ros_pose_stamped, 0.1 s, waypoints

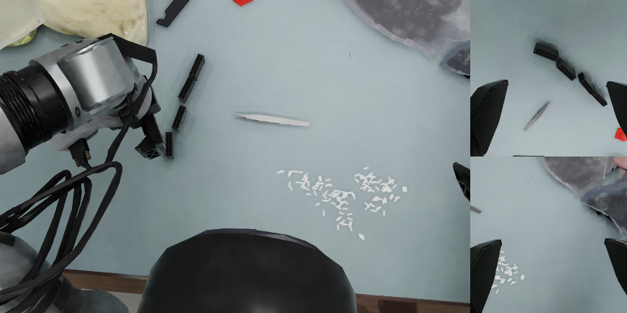R 243 -268 167, 72 34 -60, 42 -91 -1, 82. L 249 158 125, 0 -3 -100, 86 50 -1, 80. Camera 112 23 687, 18 2 -98, 12 -99 0
right_pose: {position: {x: 0.2432, y: -0.2675, z: 0.1667}, orientation: {x: -0.873, y: -0.192, z: -0.438, w: 0.101}}
right_gripper: {position: 0.0818}
left_pose: {position: {x: 0.2486, y: 0.1580, z: 0.1251}, orientation: {x: 0.498, y: 0.867, z: -0.012, w: 0.009}}
left_gripper: {position: 0.0804}

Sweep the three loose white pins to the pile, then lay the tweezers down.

right_pose: {position: {x: 0.2433, y: -0.2678, z: 0.1669}, orientation: {x: -0.873, y: -0.192, z: -0.438, w: 0.100}}
left_pose: {position: {x: 0.2420, y: 0.1709, z: 0.1298}, orientation: {x: 0.483, y: 0.876, z: -0.011, w: 0.004}}
left_gripper: {position: 0.0818}
